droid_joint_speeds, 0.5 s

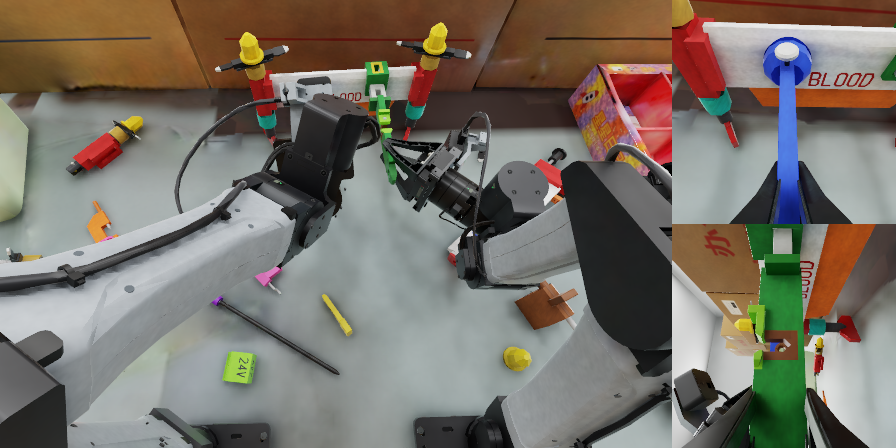R joints -3 113 30 86 -50 92, 399 -87 141, 67 74 3, 4 2 -100, 30. L joints -32 95 55 6 -30 -22, 424 30 146, 87 4 -50, 7 -100 4, 10. Camera 80 6 553, 43 -1 -90, -3 -100 0

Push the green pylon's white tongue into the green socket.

[0.04, 0.02, 0.02, 0.02, 0.07, 0.08, 1.00, 0.00, 0.00, 0.00, 0.00, 0.00, 0.00, 1.00]
